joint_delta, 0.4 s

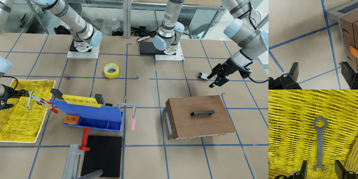R joints 56 -63 94 -109 -103 -46, 509 -633 76, -31 -6 -95, 21 -98 -1, 51. L joints -46 -90 -113 -74 70 -28, 459 505 196, 14 -32 -94, 94 -26 23, 74. Camera 860 13 813, -48 5 -87, 1 100 5

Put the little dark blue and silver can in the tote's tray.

R500500500500500500499 L634388499453614655501
